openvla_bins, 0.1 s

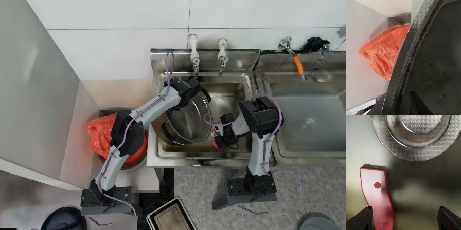R 272 149 1152, -3 32 95, 95 -29 13, 57. L -51 -55 969, -45 1 89, 88 17 44, 15. Camera 1137, -1 -46 -89

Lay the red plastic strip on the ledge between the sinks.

128 128 128 128 128 128 159 128 128 128 128 128 128 0
